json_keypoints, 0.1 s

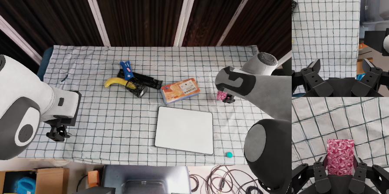R 592 -420 52, 1 1 -100, -97 25 -1, 52. L 331 249 313, 0 -1 -100, -100 -2 0, 85. Camera 203 -23 857, 40 4 -92, 7 -100 -1
{"right": {"points": [591.2, -421.0, 172.0, 627.1, -428.9, 52.3, 557.3, -411.1, 51.8]}, "left": {"points": [331.6, 250.7, 433.2, 278.7, 248.0, 313.4, 383.6, 250.6, 313.0]}}

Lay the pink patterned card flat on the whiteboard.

{"right": {"points": [511.8, -366.8, 196.8, 527.2, -371.6, 76.8, 496.1, -363.7, 76.8]}}
